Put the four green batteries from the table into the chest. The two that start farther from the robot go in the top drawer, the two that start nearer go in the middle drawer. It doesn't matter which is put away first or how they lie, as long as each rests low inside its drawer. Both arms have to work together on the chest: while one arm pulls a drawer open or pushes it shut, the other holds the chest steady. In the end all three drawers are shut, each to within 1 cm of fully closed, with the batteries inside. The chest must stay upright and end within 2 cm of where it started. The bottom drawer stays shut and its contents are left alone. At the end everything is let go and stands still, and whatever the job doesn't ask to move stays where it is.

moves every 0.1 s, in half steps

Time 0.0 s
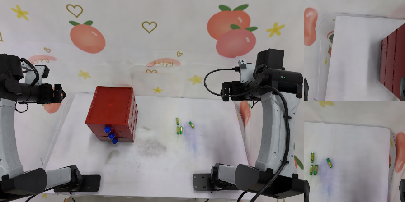C559 R577642342497588547600502501098 L400638342499586550600501502098

R475508492504498501460 L508504503502508498460
R447518482507494503460 L517506504504516497460
R408528465513492508469 L531510508507530493463
R384530452518494512487 L542508510513540492481
R373536446520496513494 L556506510517550489491
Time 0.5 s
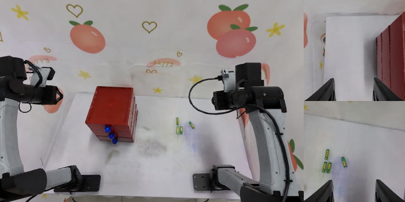C559 R559647337488585552599505515046 L404642343508586550599497489041

R375540448518502514500 L564504509520556487500
R382546451516508514500 L568504510520562487500
R386548456516512514500 L570504510522564487500
R391546461516518514500 L570504510522564487500
R392544465518522514500 L572504508522566485500
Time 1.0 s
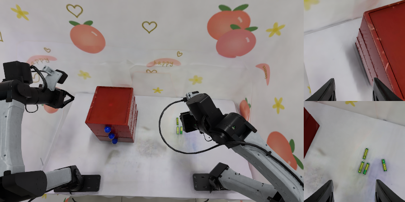C559 R528657325474577558595510529046 L414646345532581550590492457041

R393542471520524513500 L572504508522566485500
R393546475522526513500 L570506512522566483500
R392546479524528513500 L573510514522566483500
R390544480524528513500 L575510513524568482500
R388542482526528512500 L574508509524568482500
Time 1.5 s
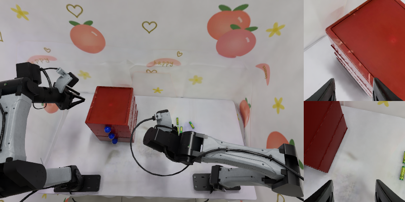C559 R499669316472569567595511528046 L425650347556573540567489426041

R385540485526526512500 L574508509524566482500
R379528487529528516500 L572508506524564482500
R369516489529528522500 L567506504522562483500
R365512489532528524500 L559500502522556483500
R367514491532530524500 L551494507524548484500
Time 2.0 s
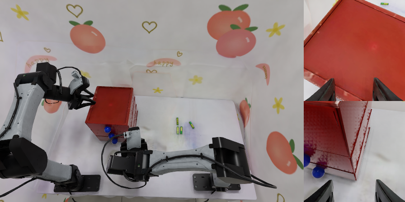C559 R475681311478559577597508521046 L435656348572566521538488408041

R384508495528530522500 L544482510526540484500
R402504496525528521500 L540478508524534486500
R421496499521524521500 L538482509520532487500
R431492500521522521500 L535484507518530487500
R458488502517516518500 L527482508516522488500
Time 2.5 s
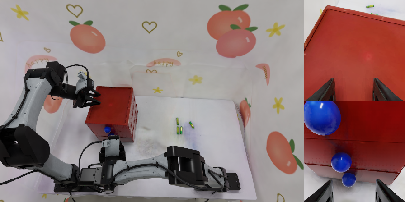C559 R453687309488548587599511508046 L441657349578561510517494402041

R476486501512510516500 L519478507515514490500
R490482501510506513500 L515476506513508492500
R492482501508504511500 L513476506511506492500
R494486501507504507500 L513478506509506493500
R496486501507504505500 L513478506507506493500
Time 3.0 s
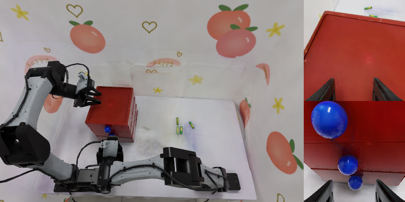C559 R452685310488546588599516505046 L442656349580560509513498401041

R494490499507502505500 L511484504505504493500
R496496499 L507492503
L504496501
hold
hold
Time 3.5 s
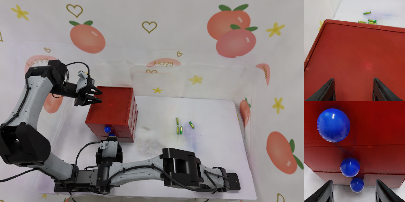C559 R452685310488543590599516505046 L443654349582557509512499401041

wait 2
R494510513 L498516500
R488520526 L498530500
R487528536 L498542498
R494534545499500490500 L499548494496502501500
R503532546498500488500 L499544492
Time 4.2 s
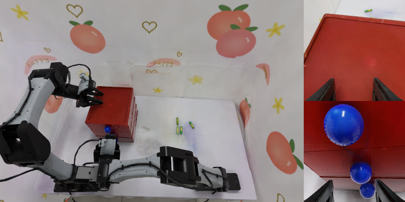C559 R447687314486541590597522505046 L443659350582557509511500401041

R506532540496498488500 L499542494
R510528525496496486500 L499534494
R514528514496496484500 L499524492
R513524508496496486500 L499518492
R511522506494498489500 L499516494
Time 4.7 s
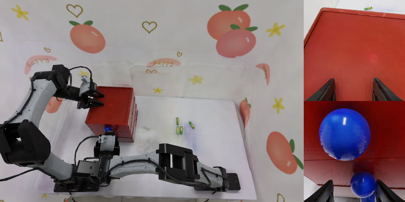C559 R447687317487541590598521505046 L443662350582557509511500401041

R513522506495498491500 L499516494
R511522506495498491500 L499516494
R511520504495498493500 L499512494
R505510503 L497512494
R502504502 L495512495497498505500
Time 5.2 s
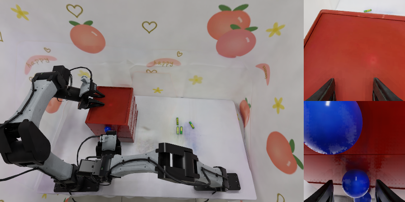C559 R448690318488543589598517505046 L444662350583555509511500401041

L495512495497498505500
L493512495495498507500
R500494500 L493512497495498507500
R500494500 L492512497495498509500
R500494500 L492512497495498509500
R500494500 L492512497497498508500
R500494500 L492512497497498508500
R500494500 L493512497495498509500
R500494500 L493512497495498509500
R500494500 L492512497495498509500
R500494500 L492512497497498508500
R500494500 L493510497497498507500
R500496500 L493510497497498507500
R500496500 L493510497497498507500
R500496500 L493510497497498507500
R500496500 L493510497497498507500
R500496500502500500475 L493510497497498507500
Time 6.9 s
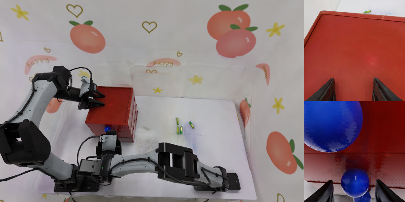C559 R448691318488544589599516506040 L444662350584554509510500401041

R500496500502500500475 L493510497497498507500
R500496500502500500489 L493510497497498507500
R498496500500500502494 L493510497497500507500
R500496500500500502494 L493510497497500507500
R500496500500500500494 L494510499497500507500
R498496474498500500504 L494510499499500506500
R494496446496500501500 L494510499499500506500
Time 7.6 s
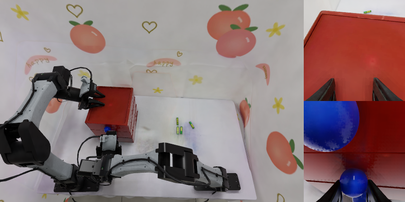C559 R449691316488545588599516506029 L444662350584554509511500401041

R492494416492500503500 L494510499499500506500
R488496401495500505490 L494510499497498507500
R483496397497502507490 L492510499497498507500
R481496398497502507504 L494510499497498507500
R481496398495502509500 L494510499499500506500
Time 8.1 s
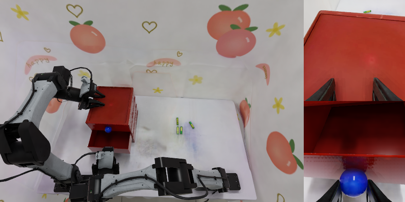C559 R448691298488553584599514506029 L444662350584554509510500401041

R481496400495502509500 L494510499497498507500
R484496415497502508490 L494510499497498507500
R484498432497502508490 L494510499497498507500
R486498460499502508504 L494510499497500507500
R489498477501502508500 L494510499497500505500
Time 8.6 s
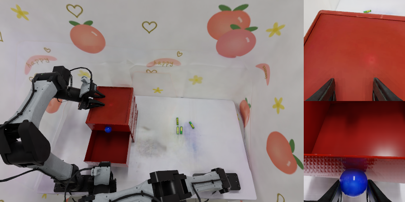C559 R447691283488556582599514505029 L444662350583555509511500401041

R488498488501502508500 L494510501
R488498488501502508500 L494510501
R488498488503502508500 L494510501
R490498489503502508500 L494510501
R491498491503500508500 L494510501
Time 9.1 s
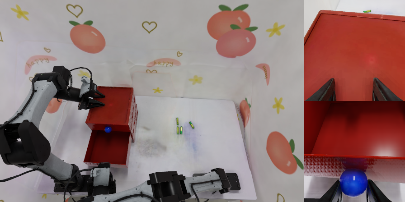C559 R447691282488557582599514505029 L444662350583555509511500401041

R493498495503500508500 L494510501
R495498495503500506500 L494510501
R495498497503500506500 L494510501
R496498499 L494510501
R496498501503502504490 L494510501
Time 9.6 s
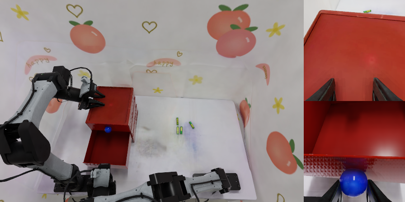C559 R447691281488556582599514505029 L444662350583555509511500401041

R496498503 L494510501
R496498503503500504504 L494510501
R496498503 L494510501
R498498502 L494510501
R500498502500500500490 L494510501
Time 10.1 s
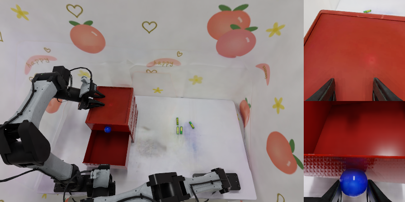C559 R446691281487555582599516505029 L444662350583555509511500401041

L494510501
R502498502500500498504 L494510501
L494510501
L494510501
L494510501
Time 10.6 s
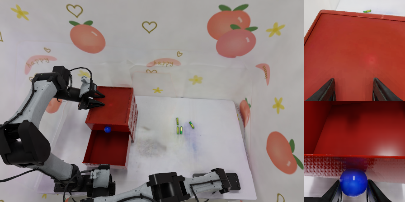C559 R446691281487555582599516505029 L444662350583555509511500401041

R507484481498498498522 L494510501
R515472461494496499522 L494510501
R544462443494476501513 L494510501
R576462438492460501500 L494510501
R620458462493450493500 L494510501
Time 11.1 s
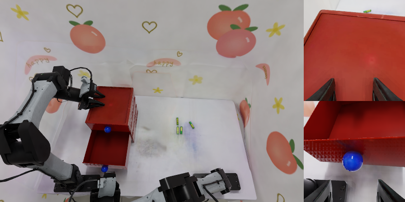C559 R451684272469552579594532515050 L444662350583555509511500401041

R646466487494446485500 L494510501
R658502528491454469500 L494510501
R659534552488462459500 L494510501
R647562567481472452500 L494510501
R639576581474480449500 L494510501
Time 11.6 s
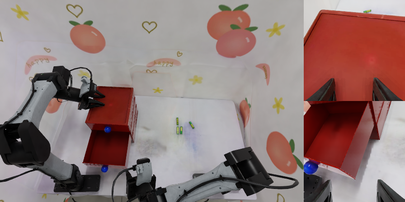C559 R480679282456556570590534529050 L444662350583555509511500401041

R628584586468488450500 L494510501
R623590583464490451500 L494510501
R619594580461492451500 L494510501
R614594576457492454500 L494510501
R610592573453492456500 L494510501
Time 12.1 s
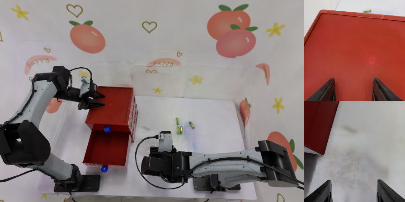C559 R504689307477573564597521511050 L444662350583555509511500401041

R609590569452492461500 L494510501
R605586566450492465500 L494510501
R602582562449492469500 L494510501
R586576552450494477500 L494510501
R573572542449494483500 L494510501
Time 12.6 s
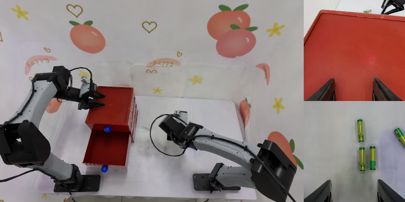C559 R526699328501586551599505491050 L444662350583555509511500401041

R542552526457492494500 L494510501
R519532517466492501500 L494510501
R500522498472486504500 L494510501
R492520485477484505500 L494510501
R489520477479482505500 L494510501
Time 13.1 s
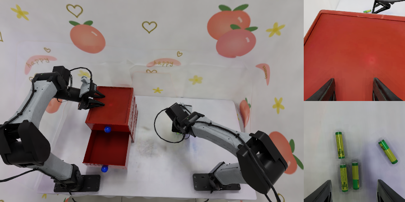C559 R534703335507591541599499484050 L444662350583555509511500401041

R488520475479484505500 L494510501
R488520475480486505500 L494510501
R488518475480486505500 L494510501
R489516479482486505500 L494510501
R490512485487490506500 L494510501
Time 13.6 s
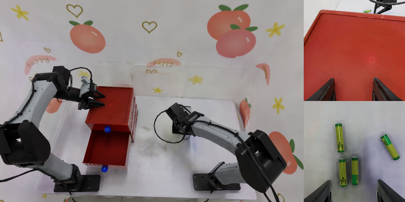C559 R534705333505593536599498489050 L444662350583555509511500401041

R488506490491494505500 L494510501
R491502493495496505500 L494510501
R495500497 L494510501
L494510501
L494510501
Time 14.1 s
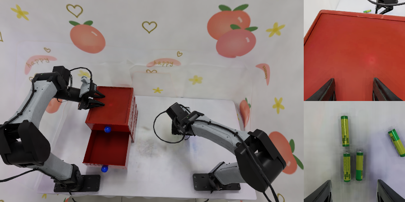C559 R532705332502595533600501492050 L444662350583555509511500401041

L494510501
L494510501
R501518504 L494510501
R499536506502504500500 L494510501
R501552506 L494510501
R511564494495504495500 L494510501
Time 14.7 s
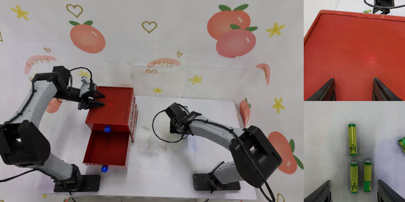C559 R530709335500594535600503492050 L444662350583555509511500401041

R515560492495504493500 L494510501
R517554491495504495500 L494510501
R517538489495504495500 L494510501
R518526487495504495500 L494510501
R514518488497502494500 L494510501
